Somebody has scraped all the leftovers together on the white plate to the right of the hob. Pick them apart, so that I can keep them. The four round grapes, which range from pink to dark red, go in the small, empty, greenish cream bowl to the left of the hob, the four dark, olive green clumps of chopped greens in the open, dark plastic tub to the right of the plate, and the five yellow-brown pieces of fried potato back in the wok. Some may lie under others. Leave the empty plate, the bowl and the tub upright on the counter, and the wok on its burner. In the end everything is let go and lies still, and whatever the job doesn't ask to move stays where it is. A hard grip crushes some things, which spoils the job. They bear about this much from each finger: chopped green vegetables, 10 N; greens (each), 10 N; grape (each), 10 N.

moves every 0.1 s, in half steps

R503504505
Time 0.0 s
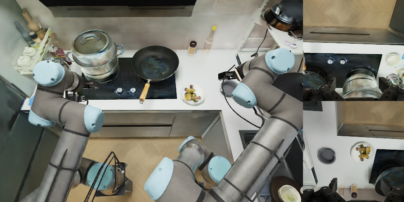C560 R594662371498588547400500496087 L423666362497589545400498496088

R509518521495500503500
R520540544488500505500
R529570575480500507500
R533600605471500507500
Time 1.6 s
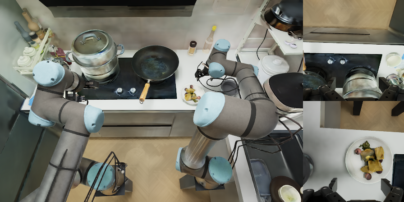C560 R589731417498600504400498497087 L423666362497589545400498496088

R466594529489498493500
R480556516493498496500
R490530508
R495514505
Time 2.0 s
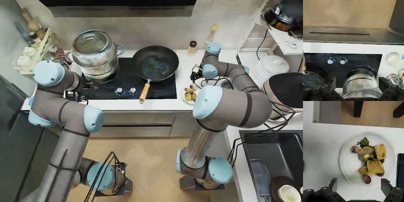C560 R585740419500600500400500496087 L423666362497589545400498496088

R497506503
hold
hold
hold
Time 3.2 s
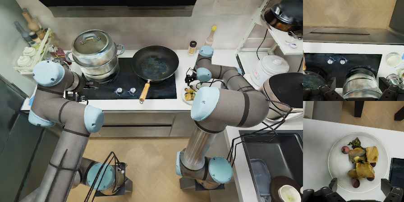C560 R576744417500600500401500487087 L423666362497589545400498496088

R462514488500490500500
R481506493
R491504496
R497502497
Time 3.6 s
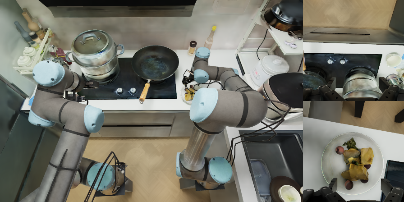C560 R572745416500600500401500484087 L423666362497589545400498496088

hold
hold
hold
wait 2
R501506496500496500472
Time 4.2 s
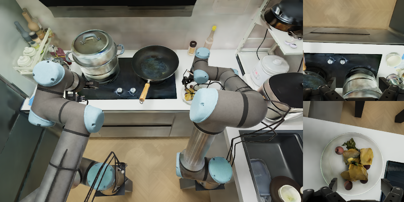C560 R572745416500600500401500484087 L423666362497589545400498496088

R500516490500492500472
R502524484500488500472
R500530482500486500490
R500534482500484500481
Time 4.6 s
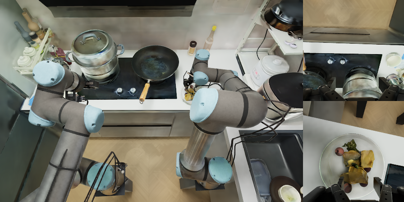C560 R572748414500600500402500480061 L423666362497589545400498496088

R502538484500482500500
R500540490500486500500
R501544494500490500500
R501546496
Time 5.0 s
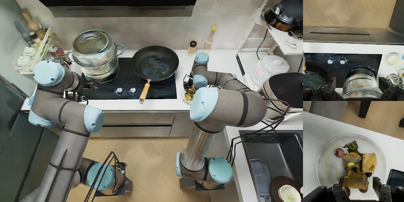C560 R572752413500600500403500474060 L423666362497589545400498496088

R500546498
R500542498
R500538498
R500528498
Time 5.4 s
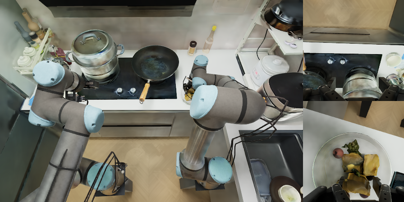C560 R572756413500600501404500473060 L423666362497589545400498496088

R500520500
R500514500
R500510500
R500508500498500500467
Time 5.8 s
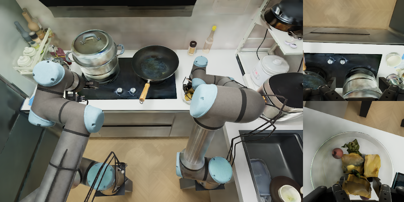C560 R572758413500600501404500473060 L423666362497589545400498496088

R498506500498500500467
R500504500498500500467
R500500500
R500496502500500500475
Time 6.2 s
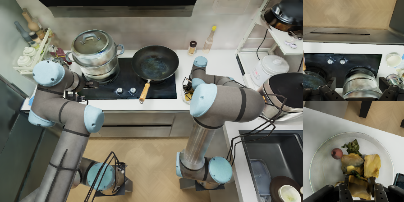C560 R572759413500600500404500473041 L423666362497589545400498496088

R500496502500500500485
R500486502500500500487
R500476502502500500487
R500450502502500500487
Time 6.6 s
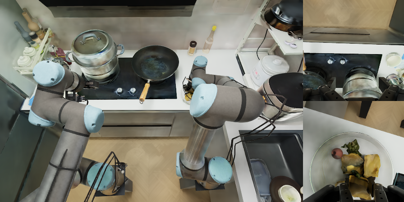C560 R572758413500600499404500473040 L423666362497589545400498496088

R500424502
R484396513
R471372524506500501490
R449362539508500500490
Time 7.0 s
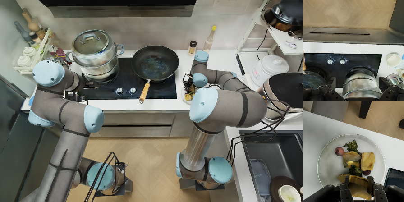C560 R571747414500600500404500473040 L423666362497589545400498496088

R432358551510500500490
R419360560510500500490
R409362566510500500490
R404366571510500500490
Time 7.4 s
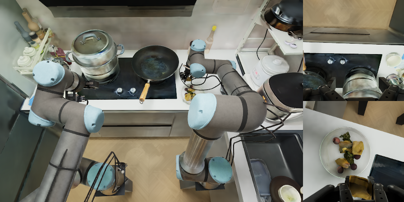C560 R562731421500600504404501473040 L423666362497589545400498496088

R400368572512500501490
R397372575512500501490
R397376575510500500490
R419406558508500502490
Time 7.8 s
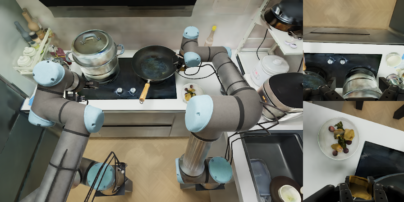C560 R550716430500600509404502473040 L423666362497589545400498496088

R445436540
R470462521
R485480511
R493490504
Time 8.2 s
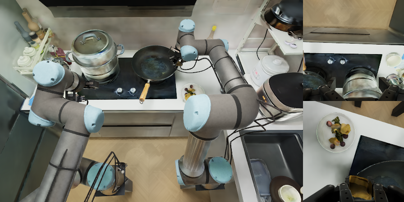C560 R545710434500599510404502473040 L423666362497589545400498496088

R496496501
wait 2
R502502499
R502502499
R502502499
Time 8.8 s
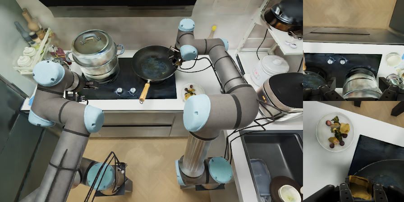C560 R544709434499599510404502473040 L423666362497589545400498496088

hold
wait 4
R485510517500492498490
R446538561501474496490
R387584614504446493490
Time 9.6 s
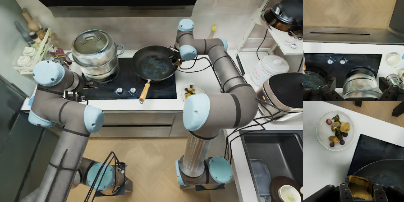C560 R543711436499599510405503469039 L423666362497589545400498496088

R324636658504420491490
R345622634504430491490
R311652636504420491490
R359618595504442493490
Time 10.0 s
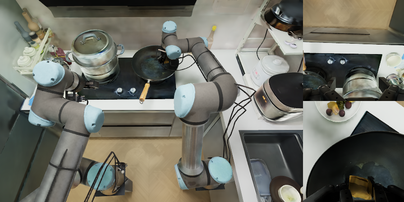C560 R524725453500599512419507442039 L423666362497589545400498496088

R346632589504440493490
R365618569503448495490
R399590549503462495490
R433560531501474496490
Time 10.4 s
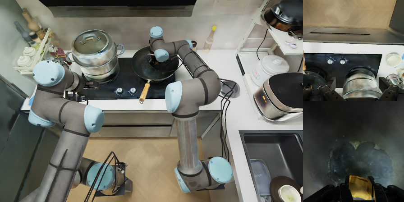C560 R508739462499599514433510426039 L423666362497589545400498496088

R461536515500486498490
R480518507500494500490
R489510503
R495506503
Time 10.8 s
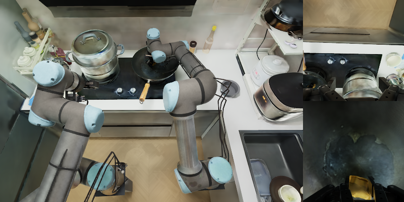C560 R505742463499599514436510424039 L423666362497589545400498496088

R496504501
hold
hold
hold
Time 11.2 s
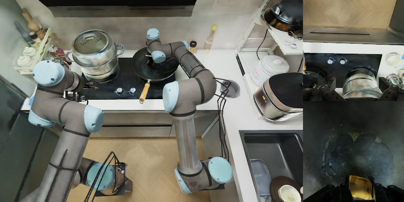C560 R504742464499599514436510424039 L423666362497589545400498496088

R502504499
R502508499
R502510499500500498516
R502512499500500498516
R502508499500500498516
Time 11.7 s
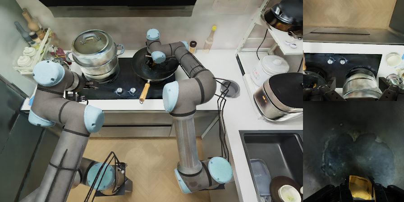C560 R504743464499599514436510424040 L423666362497589545400498496088

R502502499500500500516
R502484499500500500515
R502468499
R528442478498488500509
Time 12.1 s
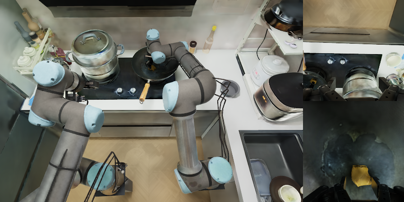C560 R504742463499599514436510424055 L423666362497589545400498496088

R555418460497478497509
R582406442497468495509
R601404426495462495509
R611404419495458495505
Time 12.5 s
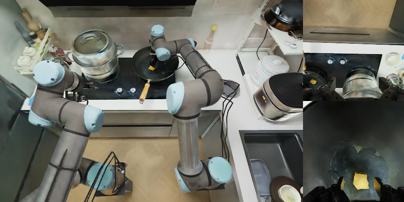C560 R512732458499599513446510417064 L423666362497589545400498496088

R616404414495456495500
R619404410495454495500
R619406410495454495500
R620406408495454495500
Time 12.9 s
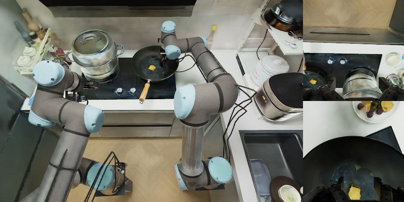C560 R526721448499599510463509408064 L423666362497589545400498496088

R620406408495454495500
R620408408495456495500
R620408408495456495500
R592430430495466497500
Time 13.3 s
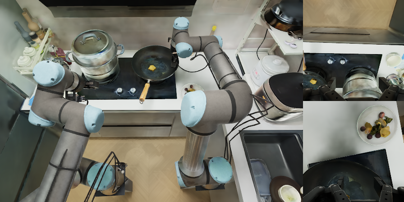C560 R540710437500600508481508402064 L423666362497589545400498496088

R564452450497476497500
R536472470498486500500
R518486484498494500500
R511492490
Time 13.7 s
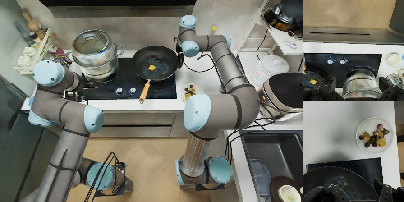C560 R546705433500600507488507401064 L423666362497589545400498496088

R505496495
R503498497
hold
hold
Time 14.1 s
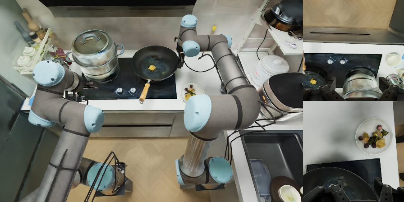C560 R547705432500600507489506401064 L423666362497589545400498496088

hold
R505514495500498500500
R523546481498492500500
R546592458497482497500
R567640428495474497500
R584680395492466498500
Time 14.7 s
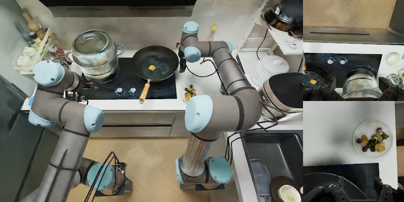C560 R551714428500600505495505400064 L423666362497589545400498496088

R589702366492462498500
R569660387492470498500
R564654378494470500500
R552634381494472500500
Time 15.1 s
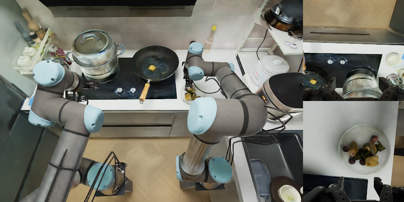C560 R561736413500600502508502400064 L423666362497589545400498496088

R540608397496478501500
R527576424496484501500
R516546454498490500500
R508524475
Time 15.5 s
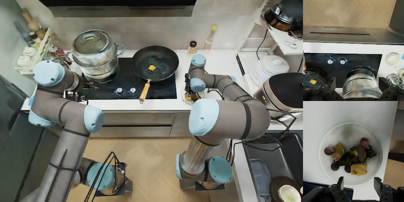C560 R565746403500600500516500401064 L423666362497589545400498496088

R503512488
R501506496
hold
hold
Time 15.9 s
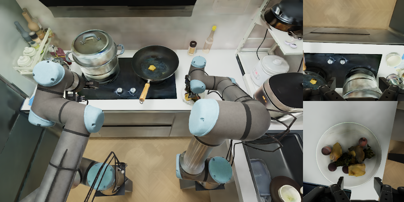C560 R565747402500600500517500401064 L423666362497589545400498496088

hold
hold
R507506498508502502494
R514512495518504502494
R520518495526506504494
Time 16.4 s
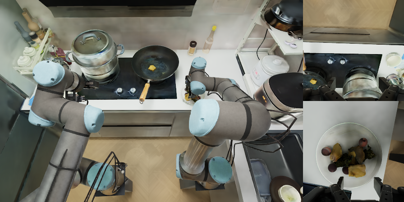C560 R566748402500600503516503401063 L423666362497589545400498496088

R524522496532508506490
R521526497533508506500
R519530499533508506500
R514534501526506504500
